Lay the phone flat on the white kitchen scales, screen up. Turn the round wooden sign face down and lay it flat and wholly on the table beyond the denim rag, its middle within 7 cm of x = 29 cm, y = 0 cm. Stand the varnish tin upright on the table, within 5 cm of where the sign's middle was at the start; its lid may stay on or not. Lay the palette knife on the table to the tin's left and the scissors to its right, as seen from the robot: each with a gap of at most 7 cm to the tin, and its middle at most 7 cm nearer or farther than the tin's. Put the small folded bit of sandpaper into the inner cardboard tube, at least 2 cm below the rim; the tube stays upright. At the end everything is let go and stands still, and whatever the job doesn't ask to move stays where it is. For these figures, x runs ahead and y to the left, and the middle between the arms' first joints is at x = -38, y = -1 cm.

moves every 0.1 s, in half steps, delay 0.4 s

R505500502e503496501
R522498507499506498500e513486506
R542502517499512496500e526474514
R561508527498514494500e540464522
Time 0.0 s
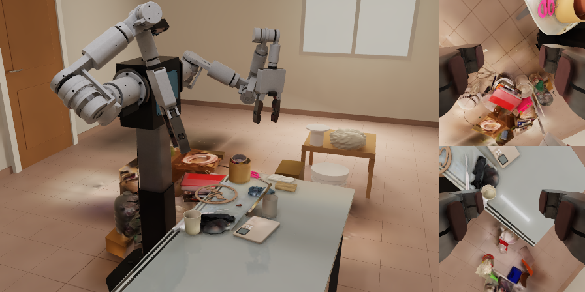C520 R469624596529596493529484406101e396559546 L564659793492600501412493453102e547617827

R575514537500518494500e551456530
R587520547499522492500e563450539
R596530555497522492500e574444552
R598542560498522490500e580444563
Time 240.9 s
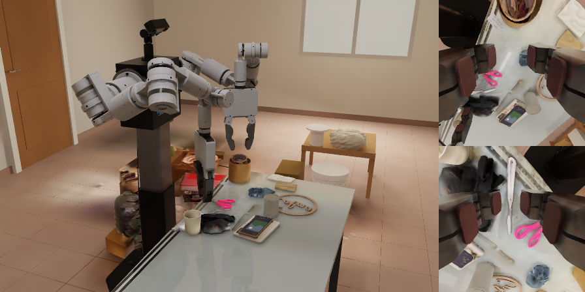C520 R487701649499600500469499595041e456556582 L527668713500600500600500509064e539604776

L510494516
L513496519500502500500
L514496522
L514496522
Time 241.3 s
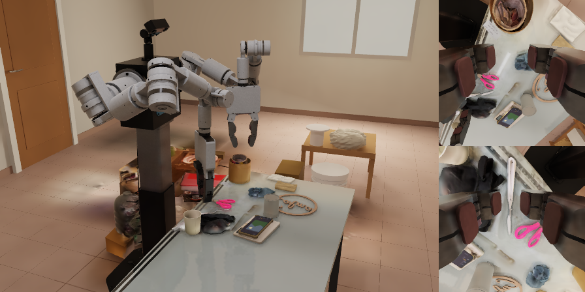C520 R487701649499600500469499595041e456556582 L530666717501600500600499508066e540605780

L513496525500502500500
L515496524e502516512
L514496522e501518508
L512496521
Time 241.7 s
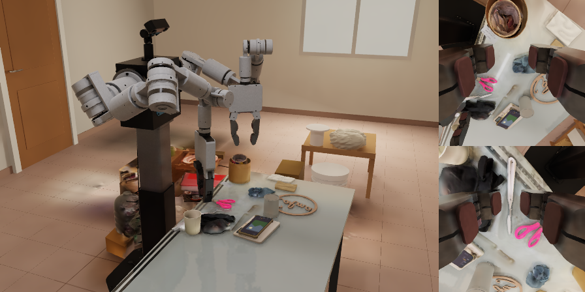C520 R487701649499600500469499595041e456556582 L533665722501600500600499507068e542606783

L512496521500502500500
L512496521
L514496521
L514496522e501514508
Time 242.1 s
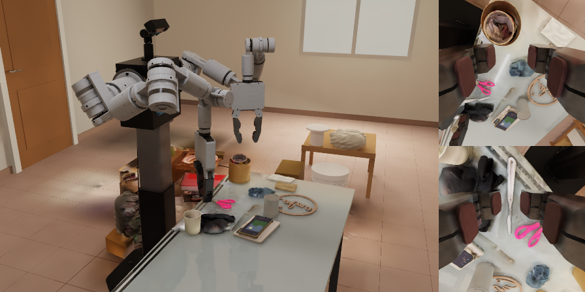C520 R487701649499600500469499595041e456556582 L536664727501600500600499506067e543607786

L515494524500502500500e499516509
L512496521
L512496521
L514496522500502500500
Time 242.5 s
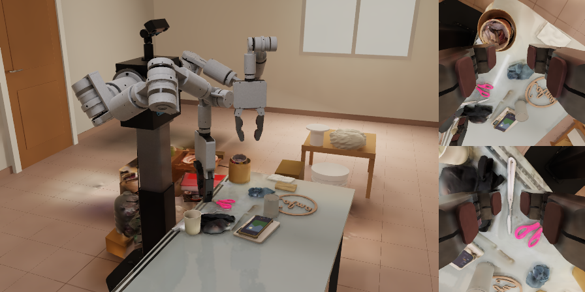C520 R487701649499600500469499595041e456556582 L539663732501600501600499505064e544608789

L514496521
L512496521
L514496522e502510510
L515496524500502500500e500512511
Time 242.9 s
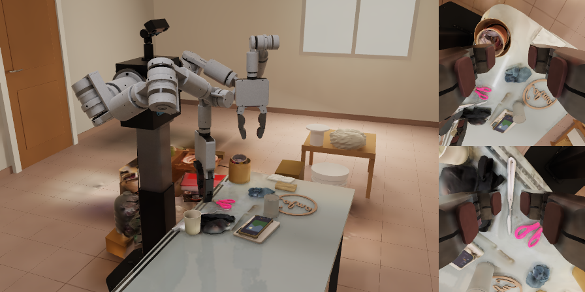C520 R487701649499600500469499595041e456556582 L542662737501600500600499504066e545609792

L512496521
L514496522
L515496524
L515494524500502500500
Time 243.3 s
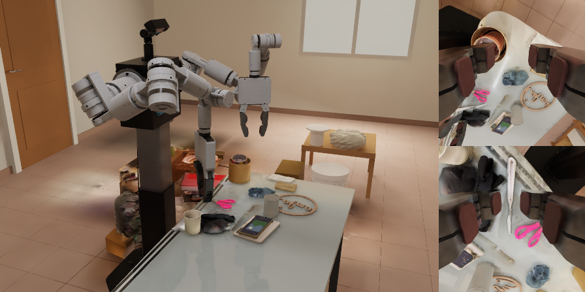C520 R487701649499600500469499595041e456556582 L545661742501600500600499503068e545610796

L512496521
L512496521
L514496522
L514496522500502500500
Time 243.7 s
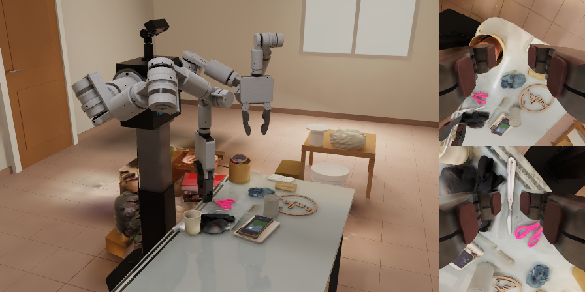C520 R487701649499600500469499595041e456556582 L548661747500600501600500502067e546610799

L514496522
L514496522
L512496521
L511496519499502498500
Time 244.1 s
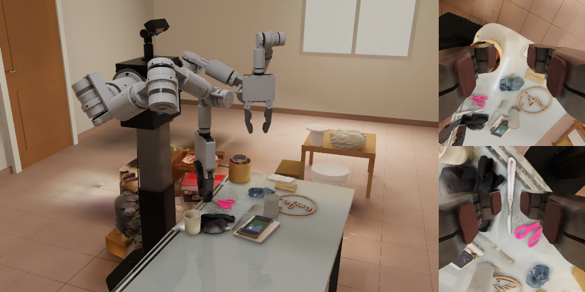C520 R487701649499600500469499595041e456556582 L550660752500600501600500501064e547610804

L510496516
L509496514
L506498511
L505498509
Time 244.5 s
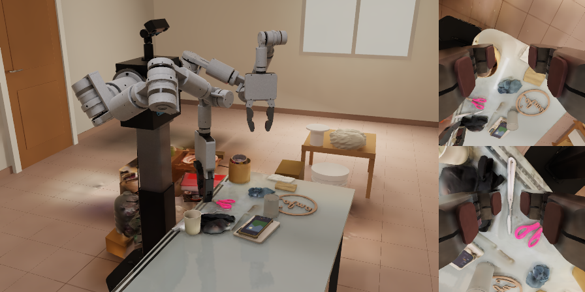C520 R487701649499600500469499595041e456556582 L553659756501600500600499500066e548609808

L506498511
L506498511
L506498511
L505498509500502500500
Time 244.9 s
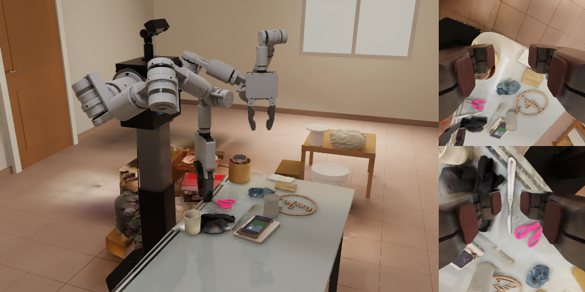C520 R487701649499600500469499595041e456556582 L555658759501600500600499499068e549609810

L505498507
L505500507
L505500507
L504498505
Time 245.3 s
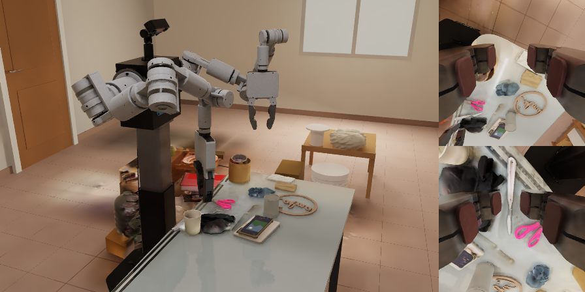C520 R487701649499600500469499595041e456556582 L556658761501600500600499499066e549609812

L502498506
L502500506
L503500503
L503498503
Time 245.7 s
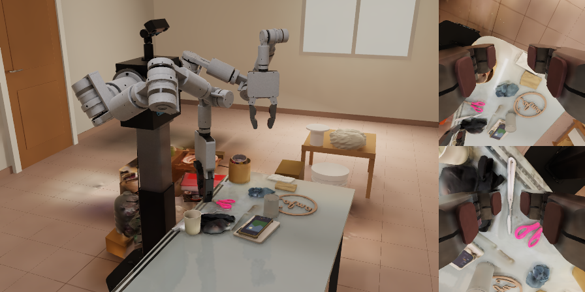C520 R487701649499600500469499595041e456556582 L557658762501600500600499498064e549608814

L501498504
L501500504
L501500504
L503500503
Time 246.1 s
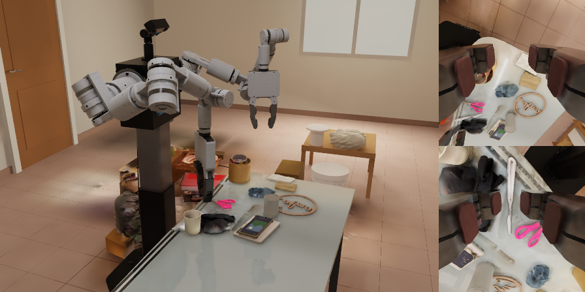C520 R487701649499600500469499595041e456556582 L558657763501600500600499498067e549608815

L504498505
L502498506
L501500504
L503500503
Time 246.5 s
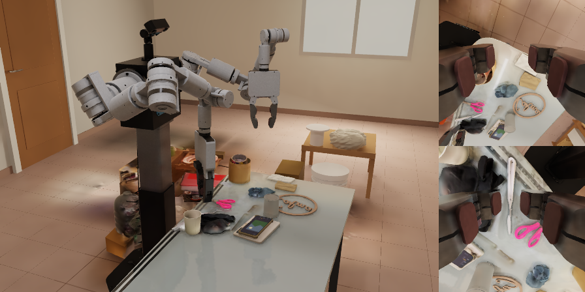C520 R487701649499600500469499595041e456556582 L558657764501600500600499498068e549608815

hold
hold
hold
hold
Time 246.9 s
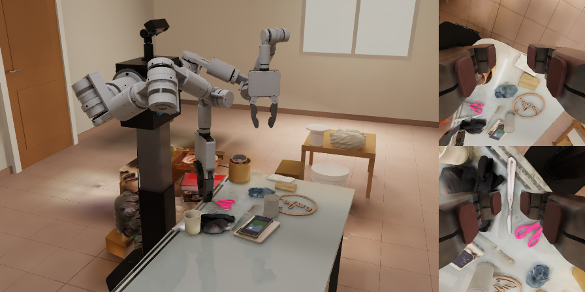C520 R487701649499600500469499595041e456556582 L558657765501600500600499498065e549608816

hold
hold
hold
hold
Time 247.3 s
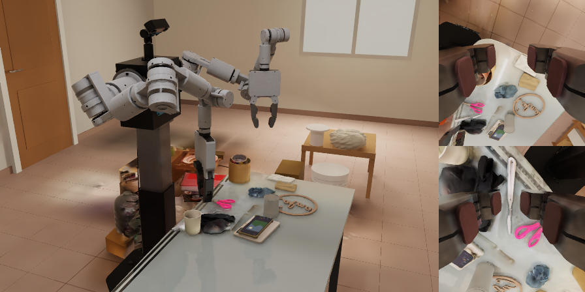C520 R487701649499600500469499595041e456556582 L559657765501600500600499498064e549608816

hold
hold
hold
hold
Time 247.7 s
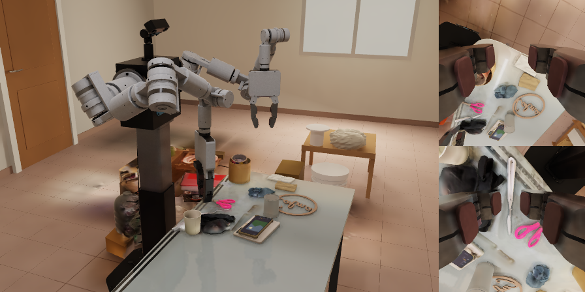C520 R487701649499600500469499595041e456556582 L559657765501600500600499498067e549608816

hold
hold
hold
hold
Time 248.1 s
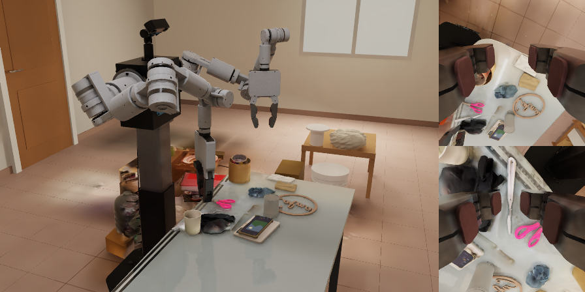C520 R487701649499600500469499595041e456556582 L559657765501600500600499498068e549608816

hold
hold
hold
hold
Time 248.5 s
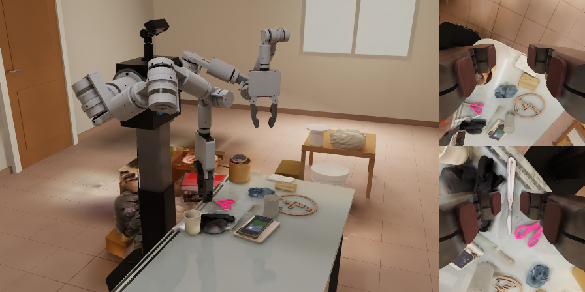C520 R487701649499600500469499595041e456556582 L559657765501600500600499498066e549608816

hold
hold
hold
hold
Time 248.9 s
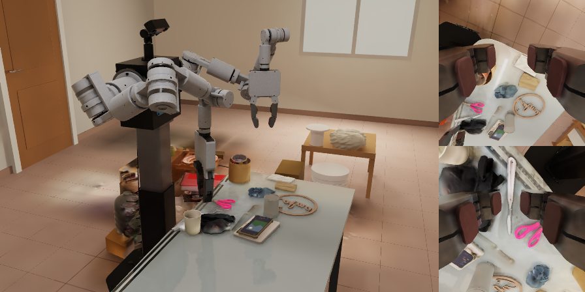C520 R487701649499600500469499595041e456556582 L559657765501600500600499498064e549608816

hold
hold
hold
hold
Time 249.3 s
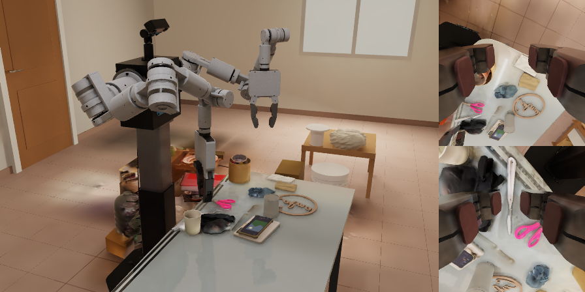C520 R487701649499600500469499595041e456556582 L559657765501600500600499498067e549608816

hold
hold
hold
hold
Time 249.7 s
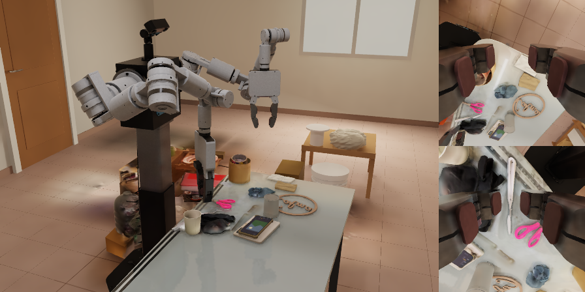C520 R487701649499600500469499595041e456556582 L559657765501600500600499498068e549608816

hold
hold
hold
hold
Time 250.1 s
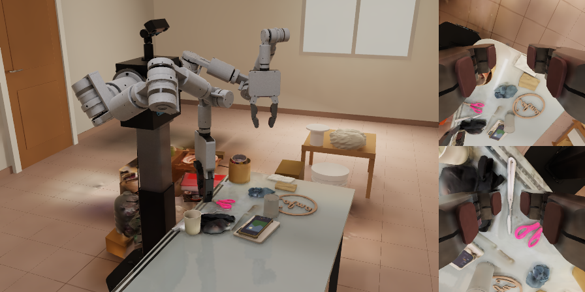C520 R487701649499600500469499595041e456556582 L559657765501600500600499498065e549608816

hold
hold
hold
hold
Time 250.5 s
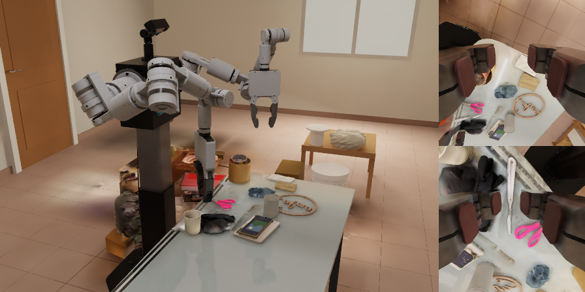C520 R487701649499600500469499595041e456556582 L559657765501600500600499498066e549608816

hold
hold
hold
hold
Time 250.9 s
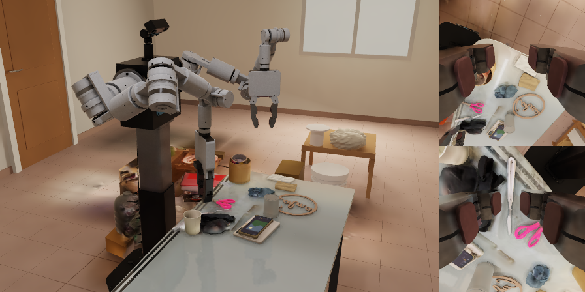C520 R487701649499600500469499595041e456556582 L559657765501600500600499498068e549608816

hold
hold
hold
hold
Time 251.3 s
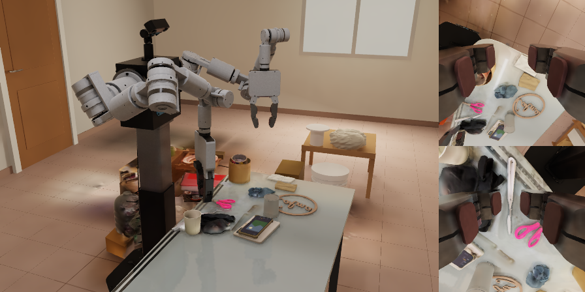C520 R487701649499600500469499595041e456556582 L559657765501600500600499498068e549608816

hold
hold
hold
hold
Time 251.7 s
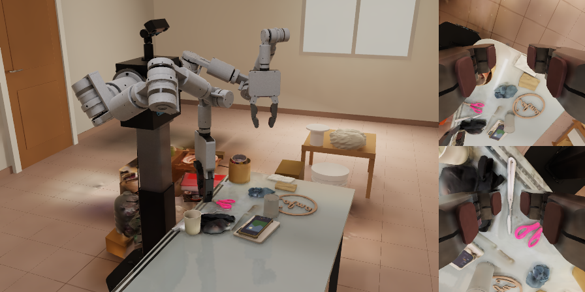C520 R487701649499600500469499595041e456556582 L559657765501600500600499498065e549608816

hold
hold
hold
hold
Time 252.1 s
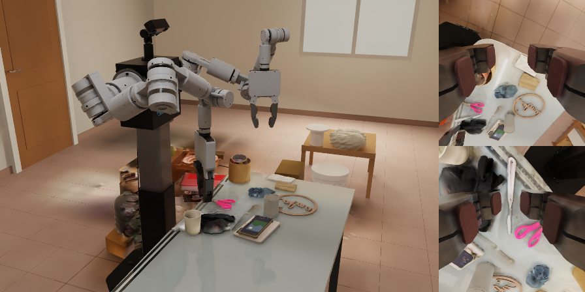C520 R487701649499600500469499595041e456556582 L559657765501600500600499498065e549608816

hold
hold
hold
hold
